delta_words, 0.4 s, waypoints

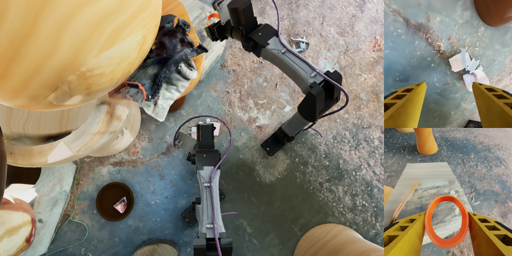R 90 758 510, -45 61 65, 80 -3 59, 62. L 22 895 65, -13 96 24, 37 -18 91, 75. Camera 994, 0 99 15, 100 0 0

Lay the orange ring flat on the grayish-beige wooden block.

R left 71 up 7 away 59 tipaway 3 ccw 4 tipleft 2 close 4 L right 60 down 2 away 64 tipaway 2 ccw 17 tipright 2 open 1
